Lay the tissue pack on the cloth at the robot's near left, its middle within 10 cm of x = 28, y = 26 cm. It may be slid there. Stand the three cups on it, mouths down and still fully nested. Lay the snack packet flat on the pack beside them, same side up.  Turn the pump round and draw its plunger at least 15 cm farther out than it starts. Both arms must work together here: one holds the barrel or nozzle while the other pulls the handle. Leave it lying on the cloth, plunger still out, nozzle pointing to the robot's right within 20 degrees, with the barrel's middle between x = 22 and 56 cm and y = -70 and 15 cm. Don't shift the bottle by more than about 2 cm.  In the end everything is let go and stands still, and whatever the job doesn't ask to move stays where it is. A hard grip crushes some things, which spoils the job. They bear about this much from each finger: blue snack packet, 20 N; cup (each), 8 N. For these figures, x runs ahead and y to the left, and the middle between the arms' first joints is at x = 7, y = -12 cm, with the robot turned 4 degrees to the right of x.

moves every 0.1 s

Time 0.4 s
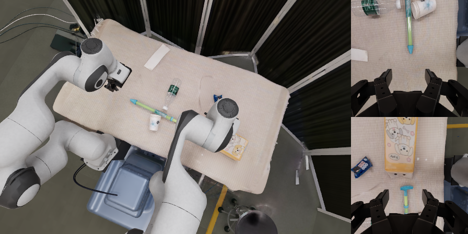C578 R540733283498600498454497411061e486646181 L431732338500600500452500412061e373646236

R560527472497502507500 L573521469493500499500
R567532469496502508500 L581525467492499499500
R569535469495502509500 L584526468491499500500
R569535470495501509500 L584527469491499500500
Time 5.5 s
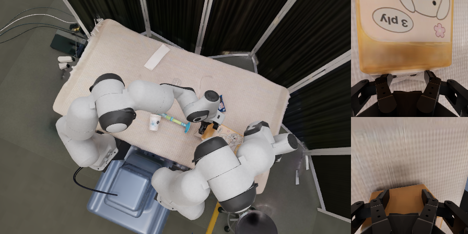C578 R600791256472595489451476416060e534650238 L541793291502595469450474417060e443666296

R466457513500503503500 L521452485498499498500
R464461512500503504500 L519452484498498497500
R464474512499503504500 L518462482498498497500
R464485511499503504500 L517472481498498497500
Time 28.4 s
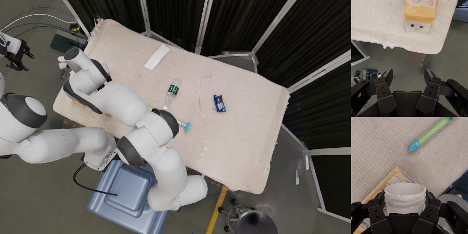C578 R399762335507598483540481410066e476664265 L312731366500600500479500402060e378639270

R430511484493529498500
R441513488495525498500
R451515492496522499500
R470519498497516500500
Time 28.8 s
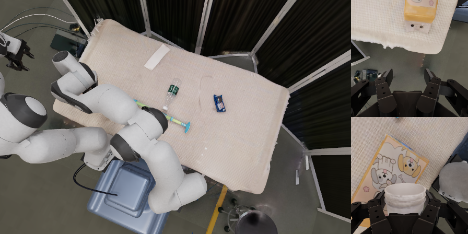C578 R380767329501597475520475405066e467672269 L312731366500600500479500402060e378639270

R484522502498512501500
R495522507500508505500
R500521508502506509500
R506513507503505515500
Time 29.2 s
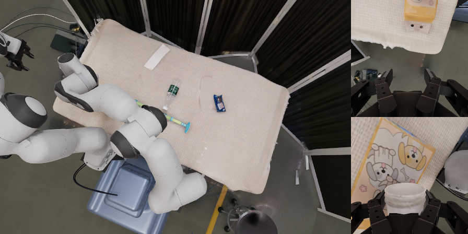C578 R377773329495596473515474405066e466675271 L312731366500600500479500402060e378639270

R511506504503504520500
R516499500504503524500
R521494497505503525500
R523493494505503525500
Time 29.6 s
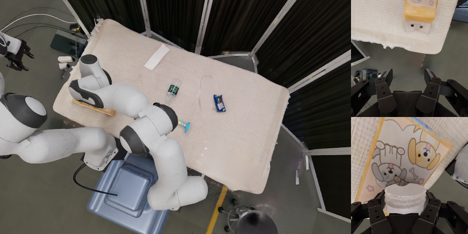C578 R376775333465590475517479404066e478672274 L312731366500600500479500402060e378639270

R524495492505503525500
R522497491505503525500
R521499491505503525500
R519501491505503525500
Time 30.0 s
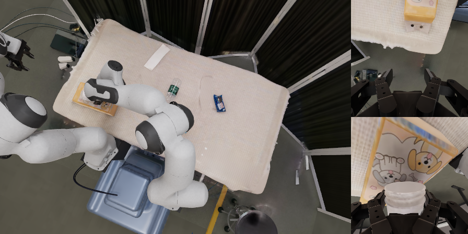C578 R381773333439577479517487402066e492669275 L312731366500600500479500402060e378639270

R516503492504504525500
R513505493503504526500
R510507495502504528500
R507507496501504528500
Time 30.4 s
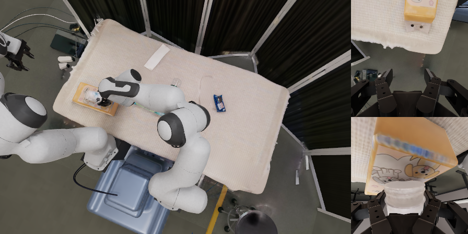C578 R386774333421559484515494401066e509676280 L312731366500600500479500402060e378639270

R505506497501505528500
R502505497500505527500
R500504496500505525500
R499503495500504523500
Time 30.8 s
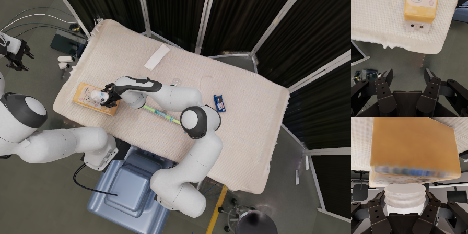C578 R388775333408538488512498401066e526694285 L312731366500600500479500402060e378639270

R498503495500504522500
R498501495500504517500
R497500494500503514500
R496499494500502508500
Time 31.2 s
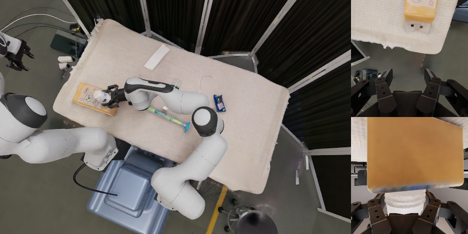C578 R389776334403521491509499400066e535709286 L312731366500600500479500402060e378639270

R496499493501501504500
R495499493
R496499493
R497500493
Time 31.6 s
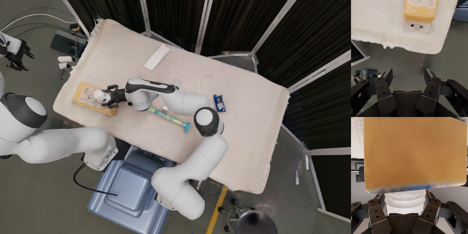C578 R388775334402518492508499400066e536713285 L312731366500600500479500402060e378639270

R498502493
R499503494500499499519
R500503496500499500519
R500503498500500500515
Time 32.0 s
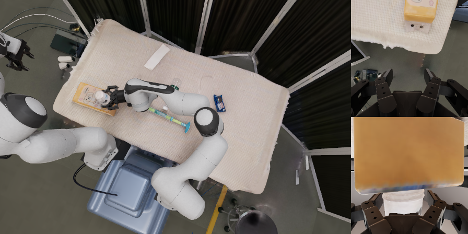C578 R388775332402519492508499400082e536713285 L312731366500600500479500402060e378639270

R501503500500500500506
R501502500
hold
hold
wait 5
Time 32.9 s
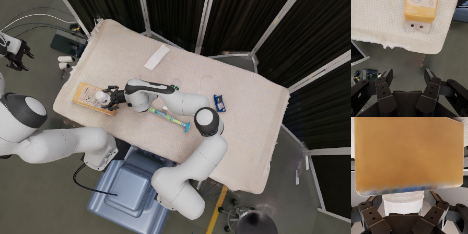C578 R388776332402519492508499400085e536713285 L312731366500600500479500402060e378639270

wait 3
R504498500
R509497501
R521492502
R532488501
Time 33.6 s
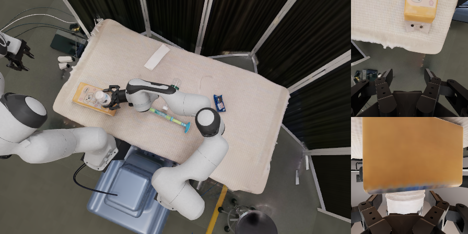C578 R391776333402518493507500400085e538713284 L312731366500600500479500402060e378639270

R543484500
R550482499500499498500
R558483498499502494500
R563486496497505490500
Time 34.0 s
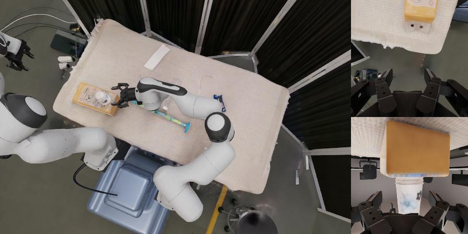C578 R403773336402517495505501400085e547710279 L312731366500600500479500402060e378639270

R571490493495510484500
R578493491493515480500
R583497490491519476500
R585500488490520474500
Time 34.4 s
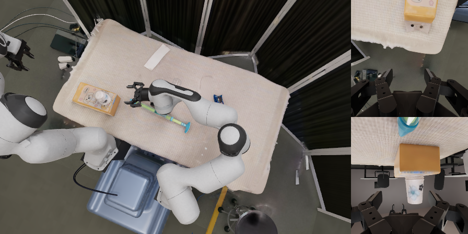C578 R428769337405530511488497401085e558695264 L312731366500600500479500402060e378639270

R586504487489521473500
R587506488489521472500
R587508488488521473500
R587508489487522473500
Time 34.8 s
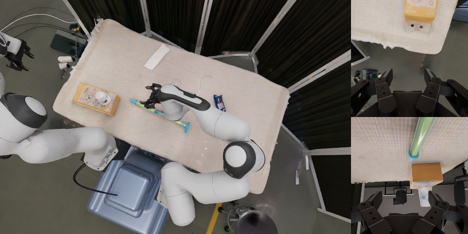C578 R454769337417550526467495406085e559676247 L312731366500600500479500402060e378639270

R588510489486522474500
R588511490485523474500
R588512490484523475500
R588513490483523476500
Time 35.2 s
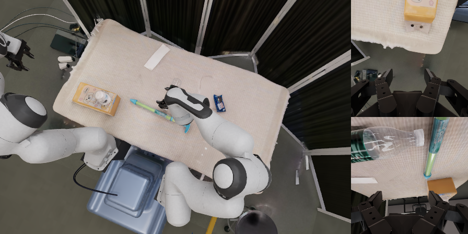C578 R480770337436567537446494416085e549659234 L312731366500600500479500402060e378639270

R587513489482523477500
R586513490480522478500
R586513490479523479500
R586512493479523480500
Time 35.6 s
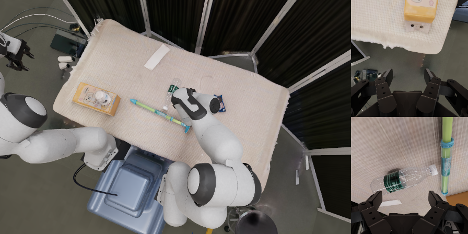C578 R505775334456582536428492431085e532647230 L312731366500600500479500402060e378639270

R588510496478523481500
R588506500479523482500
R585502503480523484500
R581500504481524486500
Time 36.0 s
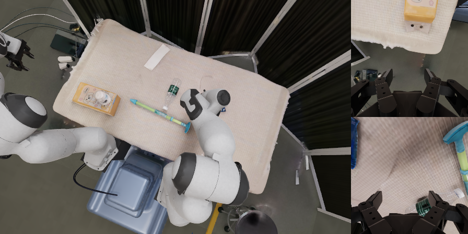C578 R533780332479595523414493449085e523645235 L312731366500600500479500402060e378639270

R580501505482524488500
R579502506482525489500
R570502509484523491500
R563503512486521492500
